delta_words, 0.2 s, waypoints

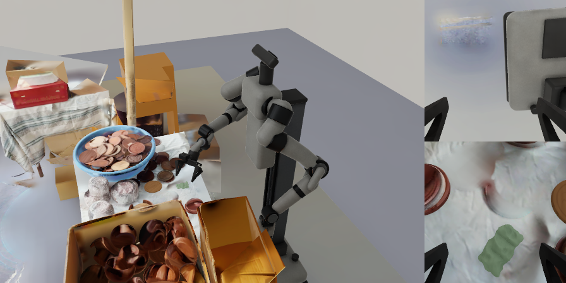R -136 1189 1428, -36 70 -61, -87 -2 49, 89. L 233 1423 1148, -9 100 -2, -24 0 97, 89. Base. Camera 1256, 0 56 83, 100 0 0

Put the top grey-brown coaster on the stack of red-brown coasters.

R left 7 away 24 cw 1 tipright 1 open 1 L right 0 tipaway 0 B500500500
